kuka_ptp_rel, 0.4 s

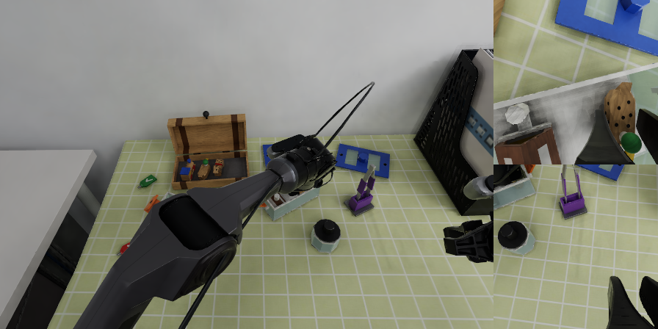R joints 4 50 -32 1 41 -1, 225 -279 164, 57 5 -82, 9 -100 0, 21. L joints -47 144 -122 19 54 -74, 441 -71 21, 44 -5 -90, 28 -94 19, 31. Camera 13 42 567, 67 2 -74, 0 -100 -3

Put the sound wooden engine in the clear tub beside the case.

L: PTP_REL {A1 -0.32, A2 -1.68, A3 -0.18, A4 -0.28, A5 1.76, A6 0.38}
L: GRIP(30.6)
